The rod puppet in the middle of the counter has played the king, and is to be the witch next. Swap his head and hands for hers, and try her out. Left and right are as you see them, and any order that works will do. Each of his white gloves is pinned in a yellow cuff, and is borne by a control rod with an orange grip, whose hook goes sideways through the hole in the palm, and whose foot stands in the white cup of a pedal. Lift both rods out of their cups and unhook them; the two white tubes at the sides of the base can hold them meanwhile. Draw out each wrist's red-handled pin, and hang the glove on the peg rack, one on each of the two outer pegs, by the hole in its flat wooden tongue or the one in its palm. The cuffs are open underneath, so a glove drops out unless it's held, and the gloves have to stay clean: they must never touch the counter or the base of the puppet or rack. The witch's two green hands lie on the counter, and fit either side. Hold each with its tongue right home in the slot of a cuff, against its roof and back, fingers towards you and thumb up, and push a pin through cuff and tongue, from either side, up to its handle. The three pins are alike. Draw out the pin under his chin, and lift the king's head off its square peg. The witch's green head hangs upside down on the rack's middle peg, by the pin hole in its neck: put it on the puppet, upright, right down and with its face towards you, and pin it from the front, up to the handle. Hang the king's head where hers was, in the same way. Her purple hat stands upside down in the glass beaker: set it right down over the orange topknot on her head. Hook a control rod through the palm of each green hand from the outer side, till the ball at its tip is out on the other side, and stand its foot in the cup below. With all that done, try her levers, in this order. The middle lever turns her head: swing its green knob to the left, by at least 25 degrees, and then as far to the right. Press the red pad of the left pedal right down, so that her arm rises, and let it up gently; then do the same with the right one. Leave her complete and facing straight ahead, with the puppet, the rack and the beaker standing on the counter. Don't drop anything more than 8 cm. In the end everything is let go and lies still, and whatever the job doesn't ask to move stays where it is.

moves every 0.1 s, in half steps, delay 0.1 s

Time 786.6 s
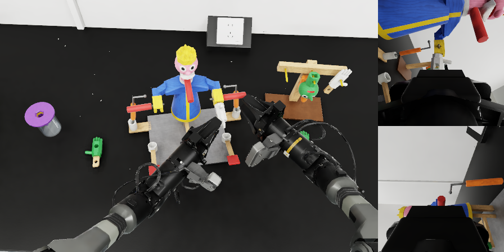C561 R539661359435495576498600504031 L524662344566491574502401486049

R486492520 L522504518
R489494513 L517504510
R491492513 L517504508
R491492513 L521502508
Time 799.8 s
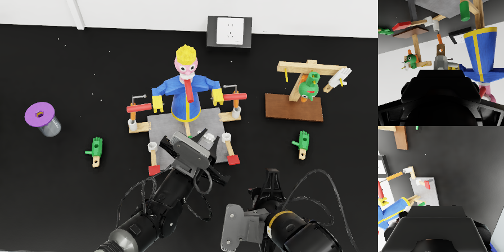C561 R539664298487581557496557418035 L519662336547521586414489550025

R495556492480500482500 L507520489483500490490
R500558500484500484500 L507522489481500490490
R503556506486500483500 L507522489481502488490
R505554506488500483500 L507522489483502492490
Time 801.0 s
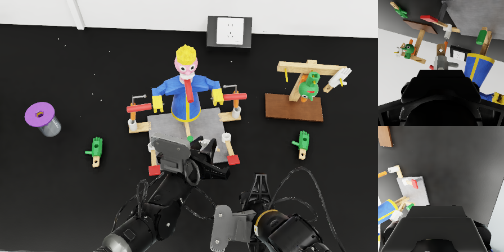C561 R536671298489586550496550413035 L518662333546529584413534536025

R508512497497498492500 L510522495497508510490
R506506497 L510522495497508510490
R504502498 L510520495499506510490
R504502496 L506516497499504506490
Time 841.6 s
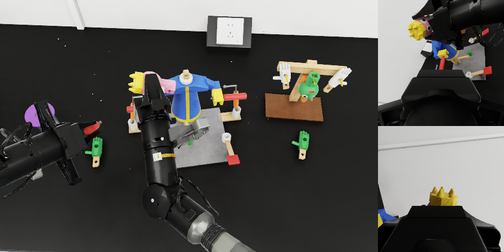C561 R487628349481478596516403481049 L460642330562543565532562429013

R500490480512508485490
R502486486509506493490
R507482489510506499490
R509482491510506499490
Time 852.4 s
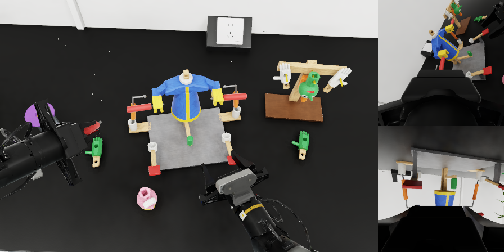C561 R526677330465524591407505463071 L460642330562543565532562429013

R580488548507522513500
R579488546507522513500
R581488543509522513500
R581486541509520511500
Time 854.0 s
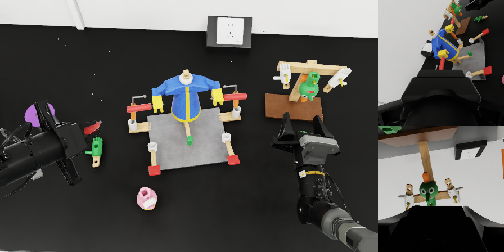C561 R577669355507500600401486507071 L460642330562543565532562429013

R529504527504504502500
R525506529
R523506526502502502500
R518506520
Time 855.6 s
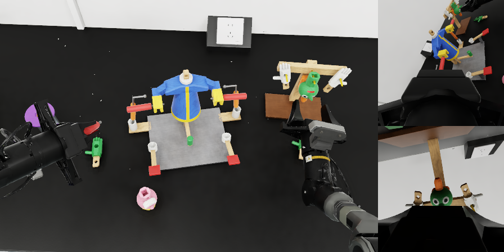C561 R584672365511499599402483511071 L460642330562543565532562429013

hold
hold
hold
R502498516
R503496532
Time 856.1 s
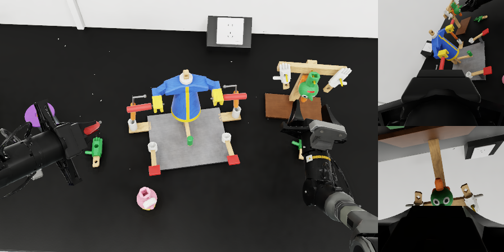C561 R584672365511499599402483511071 L460642330562543565532562429013

R502498540
R502502538
R502502532
R502502520
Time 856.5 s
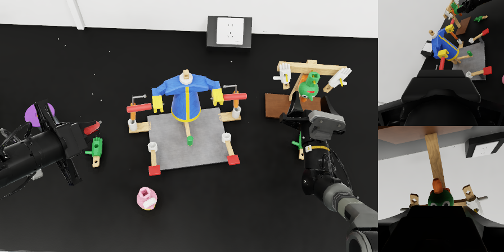C561 R585671371511499599402483510071 L460642330562543565532562429013

R502500514
R502498514
R502498516
R502498518
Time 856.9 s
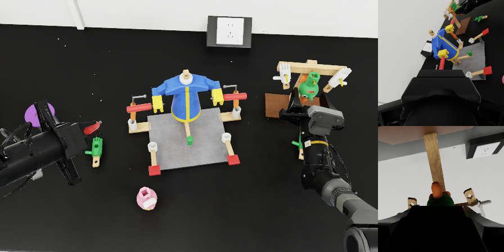C561 R585671374511499599402482511071 L460642330562543565532562429013

R504496518
R504496514
R501496508
R500496502
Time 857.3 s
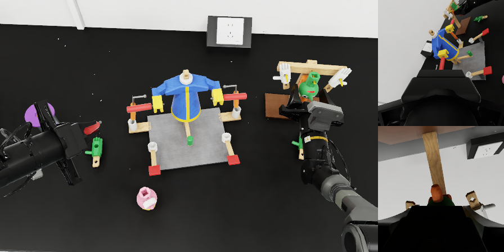C561 R585672377511500599402482511071 L460642330562543565532562429013

R500496500
R500494500
R500494500
R500494500
R500494498
R500496498
hold
R500496500
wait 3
R498496500502500500500
R500496500502500500460
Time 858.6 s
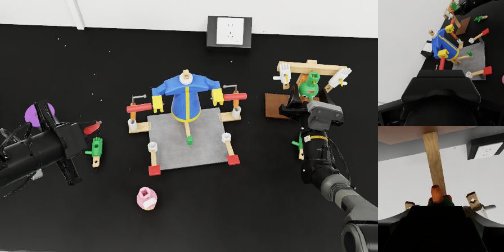C561 R585672377511500599402483511071 L460642330562543565532562429013

R500496500502500500460
R500496500502500500460
R498496500502500500460
R500496500502500500460
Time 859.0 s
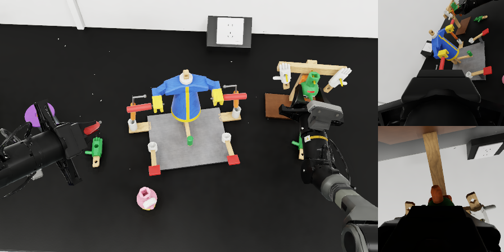C561 R585672377511500599402483511049 L460642330562543565532562429013

R500496500502500500460
R497494492
R494494483
R493494477
R493494473
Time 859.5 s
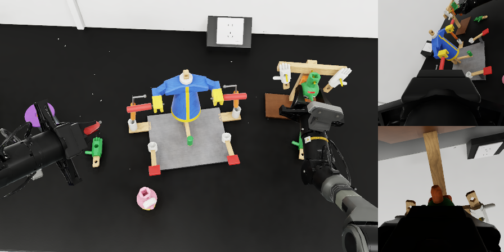C561 R585671376511500599402483511049 L460642330562543565532562429013

R493496473
R495496472
R495496472
R495496470
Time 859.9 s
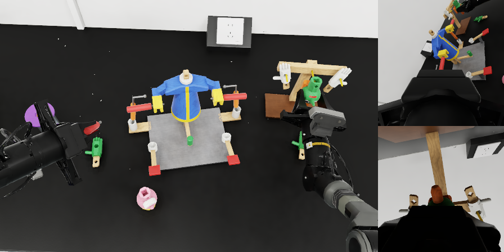C561 R585670372511500599402484511049 L460642330562543565532562429013

R493496458
R492496447
R474482447503492492490
R456470450506484481490
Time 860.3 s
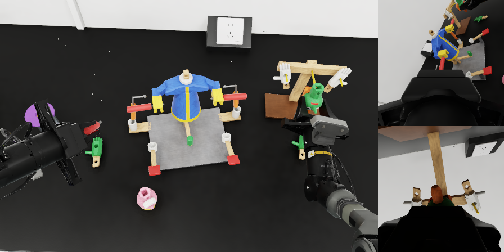C561 R585669365511499599402484510049 L460642330562543565532562429013

R440462470509478473490
R432462487512474466490
R432466501512474464490
R436470507512476462490
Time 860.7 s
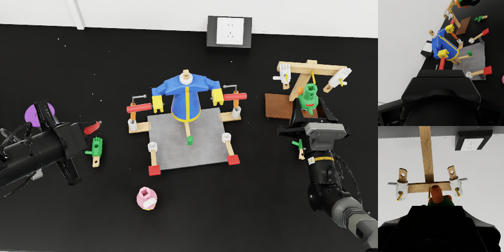C561 R577661361498492600400499498049 L460642330562543565532562429013

R439466511512478462490
R441466513512478462490
R445472512512480462490
R447478512512482462490
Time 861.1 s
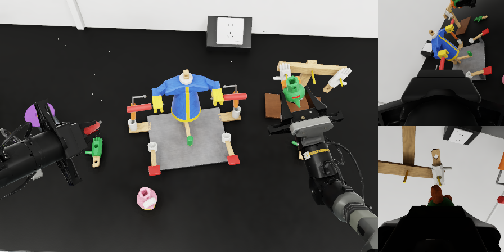C561 R567654363481485597404522485049 L460642330562543565532562429013

R451482509512484462490
R455486511510486465490
R459492511510486465490
R461496512510488465490
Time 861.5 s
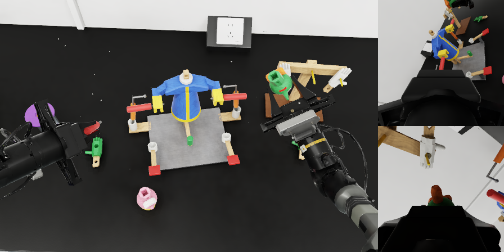C561 R558647363465481592414545477049 L460642330562543565532562429013

R465500512510490465490
R471504513508492465490
R477508515508494465490
R482508516508496465490
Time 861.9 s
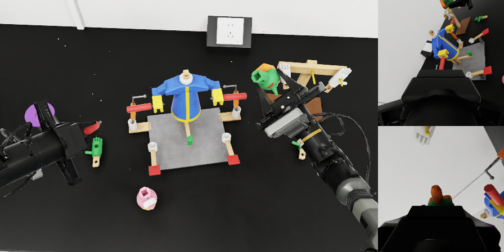C561 R549642363449481584432569475049 L460642330562543565532562429013

R486510518508498465490
R492510519510500467490
R496510521510502467490
R500512522509504469490
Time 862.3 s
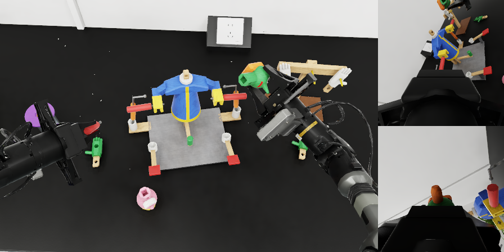C561 R543640362439484578451584479049 L460642330562543565532562429013

R509516523502508482490
R513516525502508484490
R513514525506508479490
R517514526502510486490
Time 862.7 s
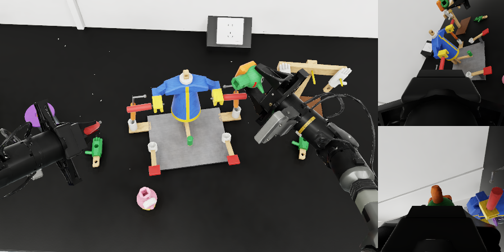C561 R540639362433488573468594486049 L460642330562543565532562429013

R517512526504512483490
R517512528506512479490
R517512530506512477490
R519512530506512479490
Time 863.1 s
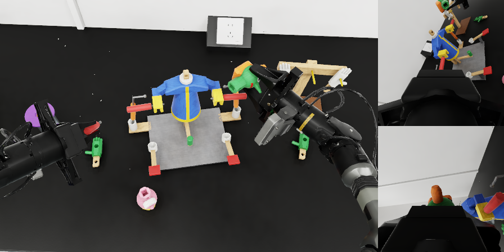C561 R538639361428492569484599495049 L460642330562543565532562429013

R523514530503514488490
R526514531499516494490
R528514533494518503490
R530512535493518507490
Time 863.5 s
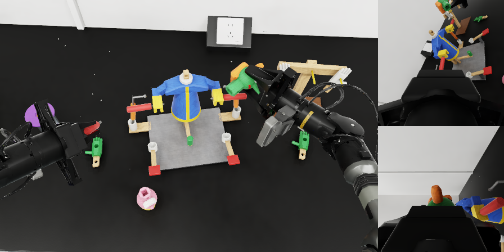C561 R537639360425497566498600502049 L460642330562543565532562429013

R530510535491520509490
R530510535489520511490
R530510535489520511490
R528508531491518511490
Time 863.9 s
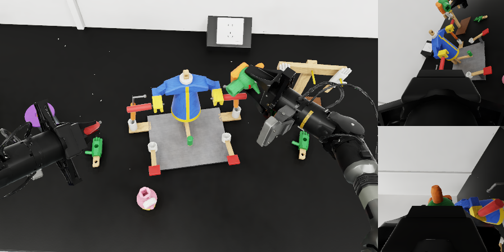C561 R538640361426498567499600502049 L460642330562543565532562429013

R521502524493514511490
R513498513495508509490
R504496504498504504490
hold
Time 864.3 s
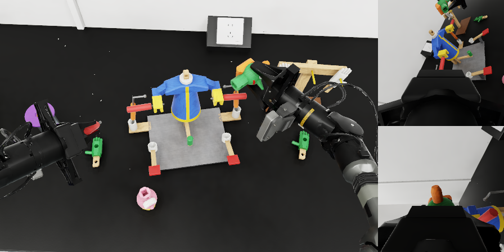C561 R541641365431498573495600498049 L460642330562543565532562429013

hold
R498500496
R498500496
R498500496
hold
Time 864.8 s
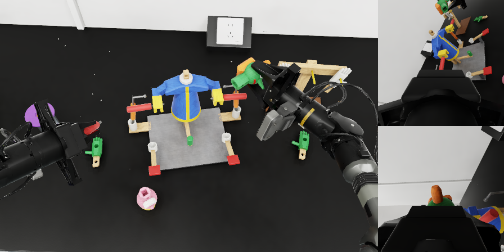C561 R541641365432498573495600498049 L460642330562543565532562429013

hold
hold
R498498498
R498498498
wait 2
R491476511509506493490
R484454522521514486490
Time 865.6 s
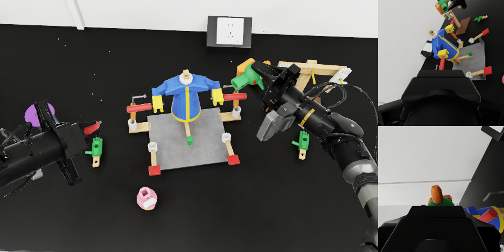C561 R541641365432498573495600499049 L460642330562543565532562429013

R481436532528524481490
R476426535532528478490
R476428535530530477490
R476434535527532475490
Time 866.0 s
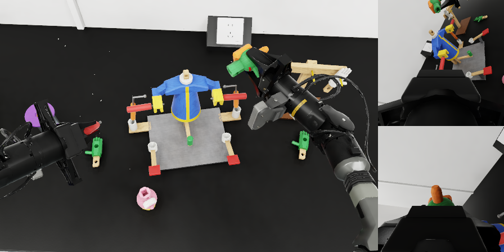C561 R538633370440494580507599512049 L460642330562543565532562429013

R475444533525532471490
R471452531523532467490
R469464528518530464490
R466474524516530462490
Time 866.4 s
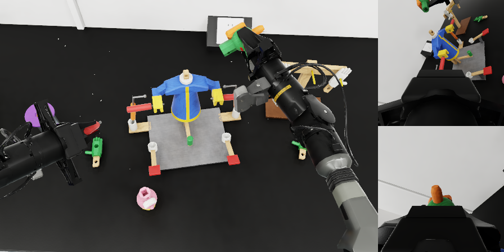C561 R534624376453491588525594523049 L460642330562543565532562429013

R464478516514528458490
R461478512513526454490
R460476504513522452490
R460472498514520448490
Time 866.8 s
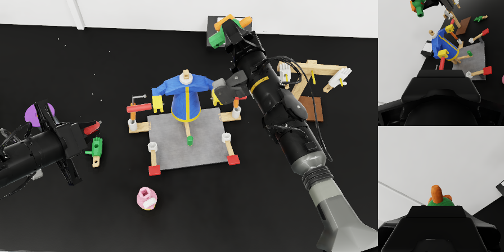C561 R528622379465495594546586522049 L460642330562543565532562429013

R459468490514520444490
R458466484514518442490
R457464479512516442490
R457462475512514442490
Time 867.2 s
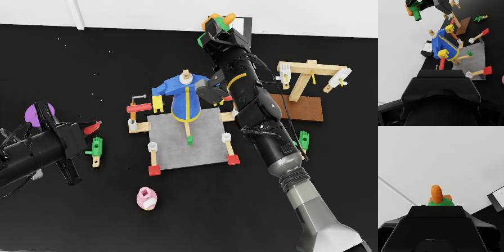C561 R520621378473501596567572518049 L460642330562543565532562429013

R456462469514512440490
R458462464514510440490
R460468462513508438490
R460476462513508438490
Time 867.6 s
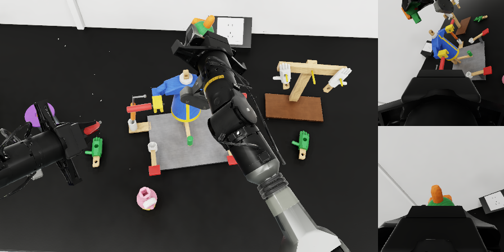C561 R512620373478508597584552515049 L460642330562543565532562429013

R469490471514506442490
R478500480512506448490
R495490492516506458490
R506492499514506464490
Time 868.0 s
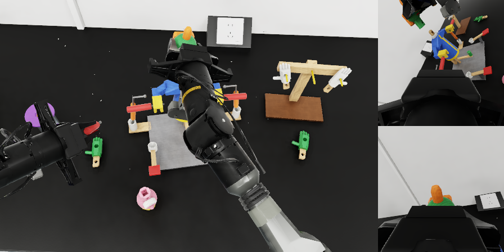C561 R504622367479515597593534515049 L460642330562543565532562429013

R508494503514504466490
R510496503515504470490
R508494503517504474490
R508484501518502480490
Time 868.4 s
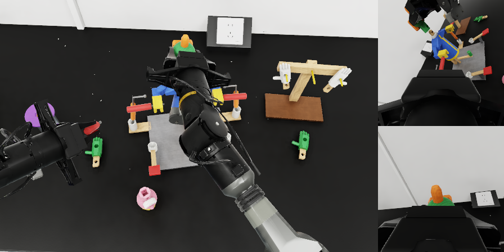C561 R504628367481519596595527514049 L460642330562543565532562429013

R508468499520500484490
R506472499518500482490
R506478501518502482490
R506484503516502482490
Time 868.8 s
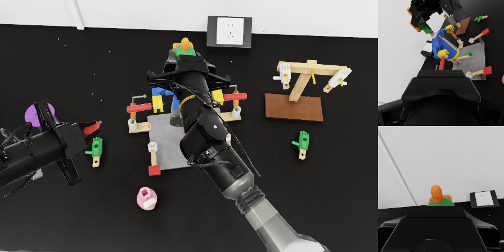C561 R504629367481517597595526514049 L460642330562543565532562429013

R508488503516502482490
R506486503516502482490
R506486503514502480490
R506486503514502480490
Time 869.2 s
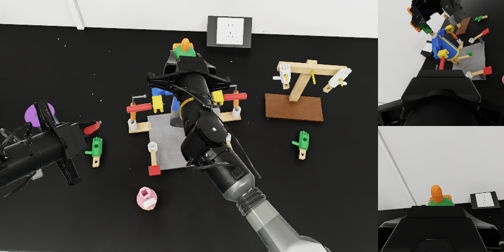C561 R504629366481515597595527515049 L460642330562543565532562429013

R506486503514502480490
R506486503512502481490
R506486503512502481490
R506486503512502481490
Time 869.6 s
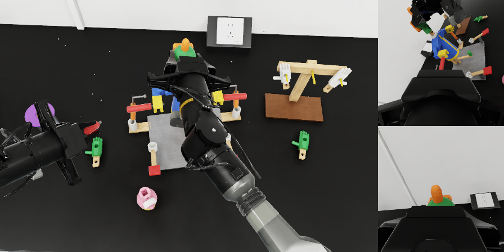C561 R504629366480515597595526515049 L460642330562543565532562429013

R506486503510502483490
R506486503509502487490
R506486503507502491490
R506486501506502495490
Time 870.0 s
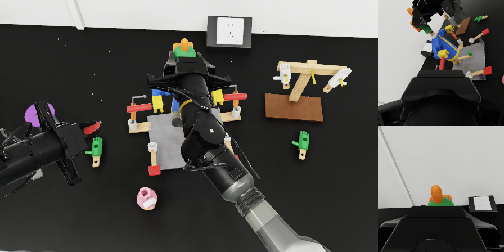C561 R504629367481513597597519516049 L460642330562543565532562429013

R504488500
R504490500
R502492500
R502492500
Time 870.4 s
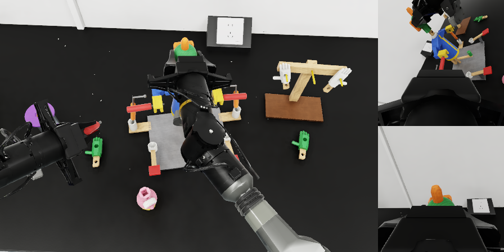C561 R504629367482512598597517516049 L460642330562543565532562429013

R502492500
hold
hold
hold
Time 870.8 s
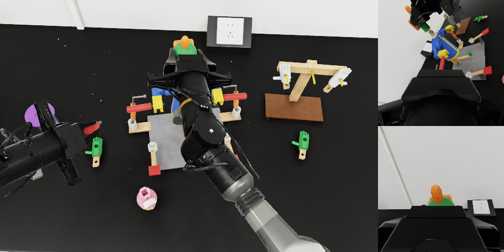C561 R504627367482511598597518516049 L460642330562543565532562429013

hold
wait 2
R502506502
R506508503
R504514504
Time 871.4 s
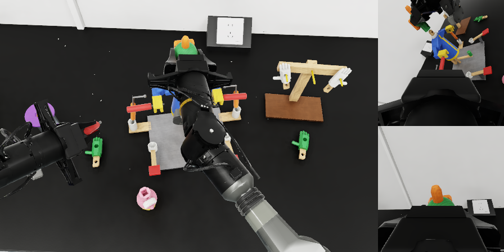C561 R505627367482512598597518516049 L460642330562543565532562429013

R504518504
R504518504
R502516504
R502514502
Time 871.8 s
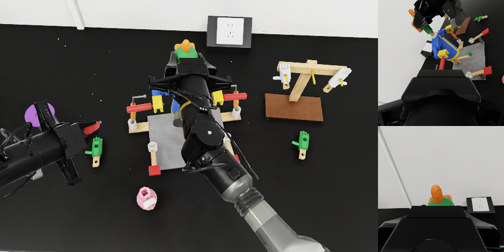C561 R505630367483512598597519515049 L460642330562543565532562429013

R504518504
R502518504
R504518504
R504518504
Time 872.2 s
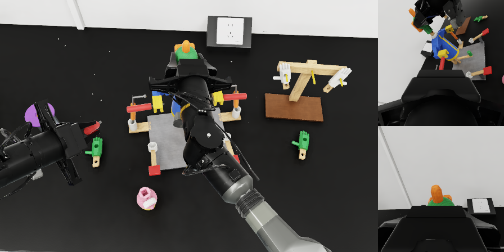C561 R505630367482510598597519516049 L460642330562543565532562429013

R502518504
R505518506
R505518506
R502516504
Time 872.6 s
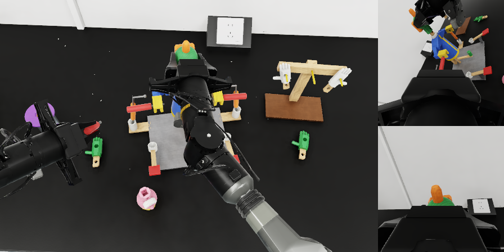C561 R505630367482510598597518516049 L460642330562543565532562429013

R502516504
R504514504
R504514504
R502514504
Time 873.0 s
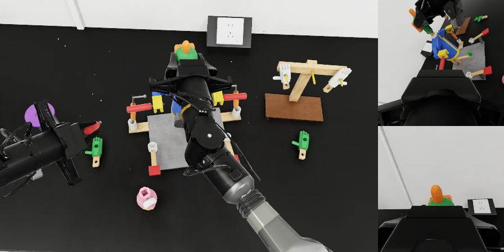C561 R505630367481510598597518517049 L460642330562543565532562429013

R502512504
R502510504
R502510504
R502510504
R502508502
R502508502
R502508502
R502508502
R502506502
R502506502
R502506502
R502506502
R502504502
R502504502
R502504502
R500504502
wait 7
R498506500
R496512498
R496516498500500498490
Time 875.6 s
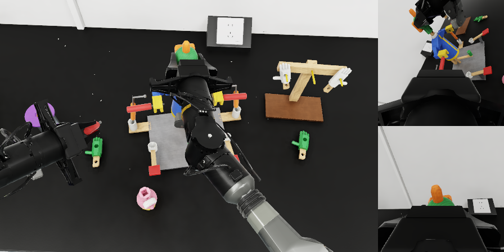C561 R505631367481510598597518517049 L460642330562543565532562429013

R498522498
R496522498
R496520498
R496506496
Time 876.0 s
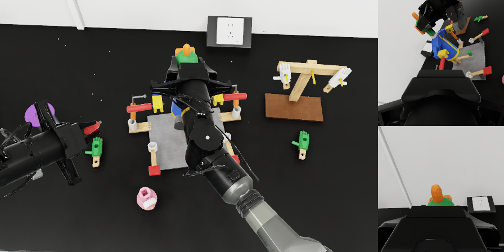C561 R505634367482511598597518516049 L460642330562543565532562429013

R497492494
R497492494
R497492494
R497492494
R497492494
R497492494
R497492494
R497492494
R497492494
R497492494
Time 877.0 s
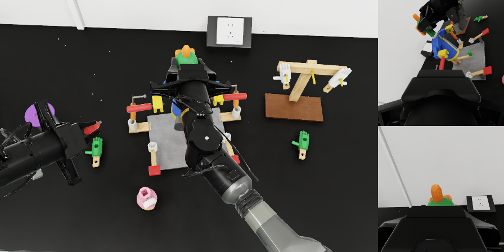C561 R505635367482511598597518516049 L460642330562543565532562429013

R497494494
R498494496
R498494496500500500522
R498494496500500500522
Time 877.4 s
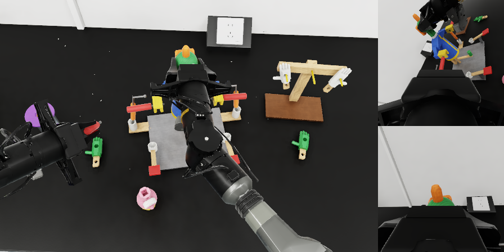C561 R505635367482511598597517516052 L460642330562543565532562429013

R496494496500500500518
R498476496
R500468496506500503500
R498470496506500503500
